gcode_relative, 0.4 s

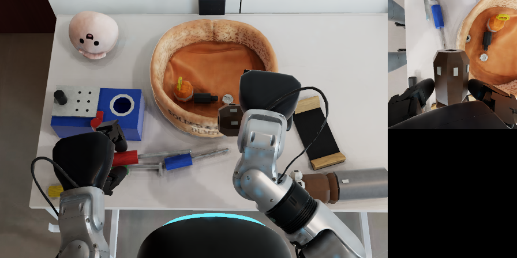R 344 -55 117, 4 11 -99, 100 8 5, 49, tips -17 55 129, -18 113 126, -50 44 58. L 281 152 88, 30 -31 -90, 95 -1 32, 21, tips 8 69 122, 10 98 129, 46 41 54. Camera 1 3 849, 40 4 -92, 3 -100 -3

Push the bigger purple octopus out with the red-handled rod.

T1 G91 G1 X-8.5 Y0.9 Z-15.2 A0.7 B0.9 C0.2 S1.7
T2 G91 G1 X11.4 Y-11.4 Z10.4 A1.2 B-1.1 C0.1 S6.7
